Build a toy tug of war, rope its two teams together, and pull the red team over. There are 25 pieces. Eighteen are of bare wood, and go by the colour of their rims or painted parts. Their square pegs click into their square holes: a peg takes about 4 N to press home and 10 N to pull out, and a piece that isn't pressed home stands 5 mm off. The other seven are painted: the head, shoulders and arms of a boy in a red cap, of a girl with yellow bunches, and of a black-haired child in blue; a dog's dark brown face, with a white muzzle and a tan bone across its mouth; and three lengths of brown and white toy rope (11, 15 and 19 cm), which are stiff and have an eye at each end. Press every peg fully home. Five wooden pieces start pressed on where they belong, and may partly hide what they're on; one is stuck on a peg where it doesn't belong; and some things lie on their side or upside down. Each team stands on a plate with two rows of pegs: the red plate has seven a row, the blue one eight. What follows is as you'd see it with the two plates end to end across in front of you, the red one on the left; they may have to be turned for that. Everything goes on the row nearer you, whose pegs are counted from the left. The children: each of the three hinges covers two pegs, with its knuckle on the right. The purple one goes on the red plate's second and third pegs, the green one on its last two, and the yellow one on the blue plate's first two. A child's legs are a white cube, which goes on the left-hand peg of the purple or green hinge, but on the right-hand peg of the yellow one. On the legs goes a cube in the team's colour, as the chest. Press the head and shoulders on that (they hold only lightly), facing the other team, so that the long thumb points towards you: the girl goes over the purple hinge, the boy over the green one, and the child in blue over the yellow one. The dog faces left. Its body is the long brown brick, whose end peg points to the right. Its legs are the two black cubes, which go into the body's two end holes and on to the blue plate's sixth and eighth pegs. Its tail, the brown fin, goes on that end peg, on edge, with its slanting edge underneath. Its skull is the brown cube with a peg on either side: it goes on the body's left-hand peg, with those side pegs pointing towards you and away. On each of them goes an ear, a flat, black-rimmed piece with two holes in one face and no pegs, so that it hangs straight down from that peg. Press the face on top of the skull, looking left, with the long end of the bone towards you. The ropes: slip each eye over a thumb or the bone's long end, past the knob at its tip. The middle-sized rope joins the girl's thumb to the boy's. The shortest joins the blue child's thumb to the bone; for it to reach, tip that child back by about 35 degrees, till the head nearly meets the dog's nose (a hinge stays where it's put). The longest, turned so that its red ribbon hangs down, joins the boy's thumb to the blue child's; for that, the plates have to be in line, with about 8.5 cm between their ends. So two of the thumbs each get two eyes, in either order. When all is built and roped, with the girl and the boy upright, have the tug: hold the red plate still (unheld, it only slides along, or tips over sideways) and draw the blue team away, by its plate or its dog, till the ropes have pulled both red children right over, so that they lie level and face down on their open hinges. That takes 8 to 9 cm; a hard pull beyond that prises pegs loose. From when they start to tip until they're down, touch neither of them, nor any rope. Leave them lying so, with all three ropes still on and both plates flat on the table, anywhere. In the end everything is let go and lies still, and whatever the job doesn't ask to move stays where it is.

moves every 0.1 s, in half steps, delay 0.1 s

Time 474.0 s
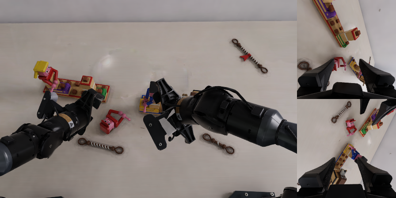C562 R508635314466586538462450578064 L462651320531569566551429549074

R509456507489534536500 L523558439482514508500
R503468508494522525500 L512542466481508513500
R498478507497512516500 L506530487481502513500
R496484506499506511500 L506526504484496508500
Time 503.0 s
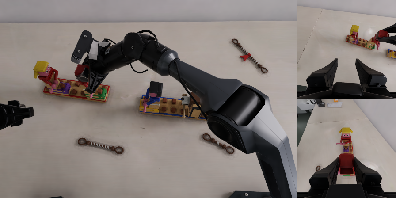C562 R450636345426566514518498598037 L415625308491582557599500515053

R494486496
R494486496
R494486496
R494486496
R494486496
R495486498
R497488499
R497490499
R497490499
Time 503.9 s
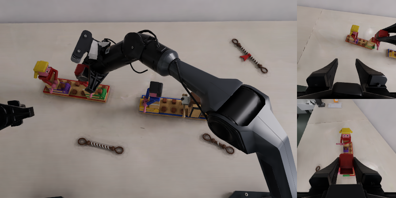C562 R450635345426565515518498598037 L415625308491582557599500515053

R497492499
R497494497
R497494497
R497492497
R497492497
R497492497
R497492497
R497492497
R497494497
R497496499
hold
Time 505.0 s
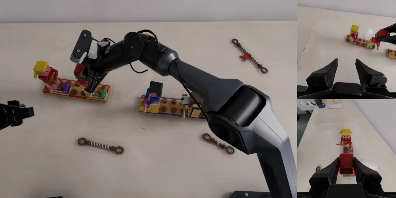C562 R449635345425565515518498598037 L415625308491582557599500515053

hold
R498502501
R497508499
R498510501
R500512500
R500514500
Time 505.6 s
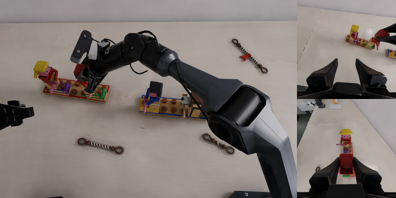C562 R449635345425564515518498598037 L415625308491582557599500515053

R500514500
R500514500
R500512500
R500510500
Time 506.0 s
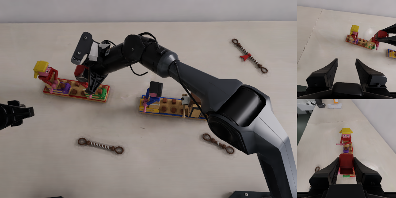C562 R449636344425564515518497598037 L415625308491582557599500515053

R500510500
R500510500
R500510500
R500510500
R500510500
R500510500
R500508500
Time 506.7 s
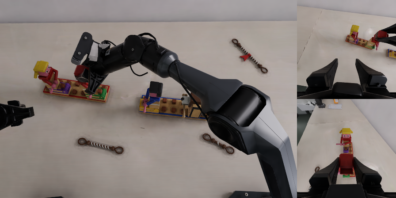C562 R449636344425564515518497598037 L415625308491582557599500515053

R500508500
R500508500
R500508500
R500508500
R500508500
R500508500
R500506500
R500506500
R500506500
R500506500
R500506500
R500506500
R500506500
R500506500
R500504500
R500504500
R500504500
R497506499
R497508497
R503508503
R511510507
R503510503
R497512497
R502512499
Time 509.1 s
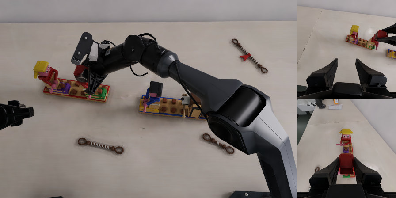C562 R449636345424563515518497598037 L415625308491582557599500515053

R508514506
R508536497495498493490
R508558487492496488490
R513586476486492484490
R519614468480490477490
R523628462477488476490
R527638457476488472490
R526636459478488472490
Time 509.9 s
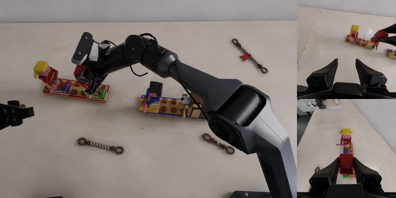C562 R449636345424563515517498598037 L415625308491582557599500515053

R524630460478490474490
R514582478488494483490
R503538497497498492490
R503524501499500496490
R501514502501502497490
R501516502
R503518501
R502520499
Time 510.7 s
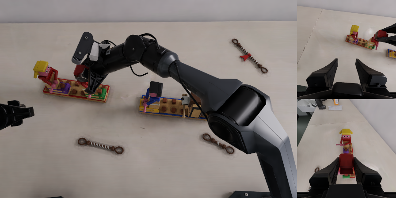C562 R449636345424563515518498598037 L415625308491582557599500515053

R502520499
R502520499
R504520499
R504520499
R504520499
R504520499
R504520499
R504520499
R504520499
R504520499
R502506499
R499494498501498497490
R500488500
R503482501
R504480501
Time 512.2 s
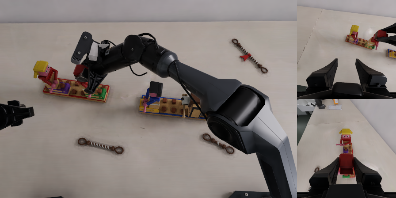C562 R449636345424564515517497598037 L415625308491582557599500515053

R505478502
R504476501
R504478501
R503478501
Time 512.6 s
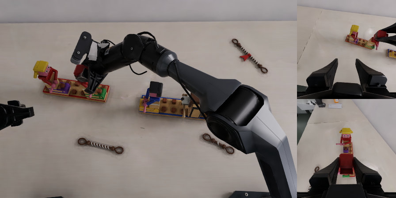C562 R449636345425565515517497598037 L415625308491582557599500515053

R503476501
R502476499
R502478499
R503478501
R503478501
R503476501
R503476501
R503478501
R503478501
R502478499
R502488499
R504498501
R504502501
R504504501
R504504501
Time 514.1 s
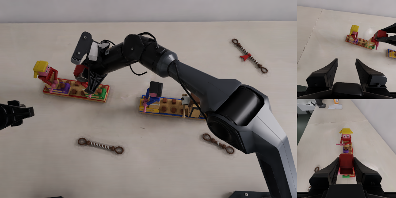C562 R449636345424563515517497598037 L415625308491582557599500515053

R504506501
R504506501
R506506500
R506506500
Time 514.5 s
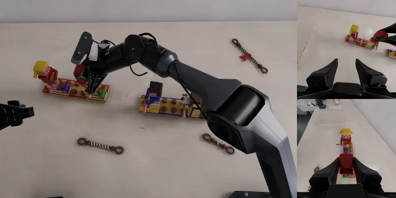C562 R449636345424563515517497598037 L415625308491582557599500515053

R504506501
R505506502
R504506501
R506506500
R505506502
R504506501
R504506501
R504506501
R504506501
R504506501
R502500499
R497494497
R501490497
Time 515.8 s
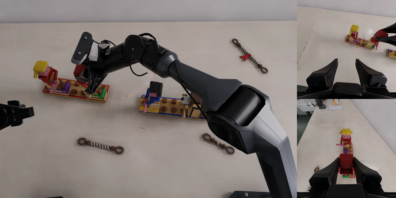C562 R449636345424563515517497598037 L415625308491582557599500515053

R506486500
R506486500
R506486500
R506488498
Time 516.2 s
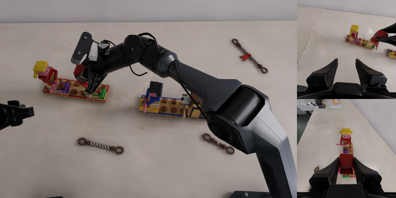C562 R449636345424564515518497598037 L415625308491582557599500515053

R503490497
R503492497
R503496497
R505498496
R504500499
R504502499
R504506499
R504508499
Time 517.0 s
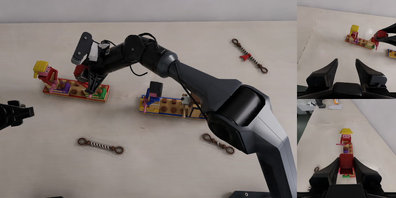C562 R449636345424563515517497598037 L415625308491582557599500515053

R504510499
R506510498
R506510498
R506510498
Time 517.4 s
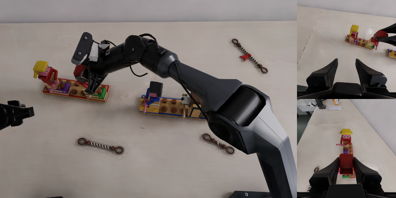C562 R449636345424563516517496598037 L415625308491582557599500515053

R506510498
R506510498
R504508499
R503508497
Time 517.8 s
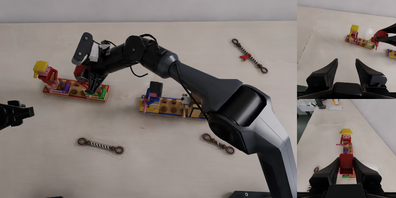C562 R449636345424563516517496598037 L415625308491582557599500515053

R501508497
R501508497
R501508497
R503508497
R503508497
R501508497
R501506497
R501506497
R501508497
R496508495
R491508493
R499508496
R508510504
R502510499
R494512494
R496512495
R505512502
R506544492493498492490
R508574480487494486490
R515612463480490477490
R525650449471486470490
R530666445467486467490
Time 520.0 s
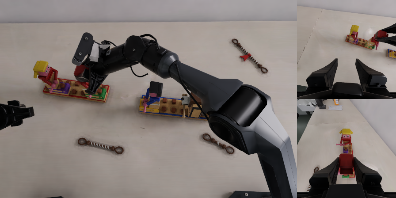C562 R449637344424563515517497599037 L415625308491582557599500515053

R533676438467484465490
R534656440469484466490
R532654440469484466490
R517592464483490481490
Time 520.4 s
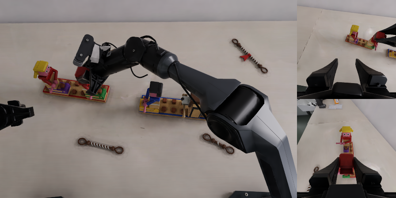C562 R449639345424563514517498599038 L415625308491582557599500515053

R502530489497498492490
R499510496501500497490
R495490504505502502490
hold
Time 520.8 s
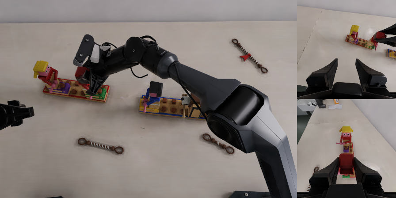C562 R449639345424563515517498598038 L415625308491582557599500515053

hold
hold
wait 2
R497502499502498499516 L500500500500500500460
R497502499502498499516 L500500500500500500460
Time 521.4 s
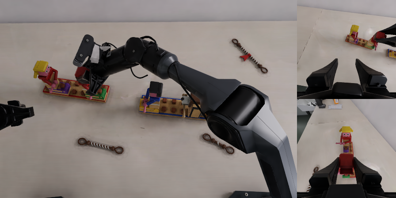C562 R449639345424563515517498598039 L415625308491582557599500515038

R497502499502500499514 L500500500500500500462
R498486501 L500500500500500500481
R499470503
R499470503
